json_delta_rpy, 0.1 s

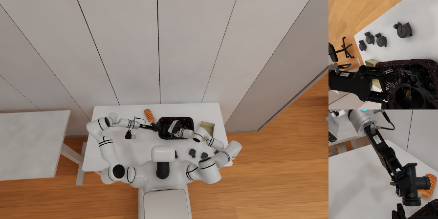R 356 -20 225, 41 67 -62, 85 -52 0, 51. L 369 41 236, 6 -81 -59, 34 57 -75, 54. Camera -190 -2 1444, 51 -3 -86, -5 -100 0

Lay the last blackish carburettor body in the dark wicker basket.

{"right": {"position": {"x": 1.4, "y": 2.4, "z": -1.7}, "grip": 0.82}, "left": {"grip": 0.21}}
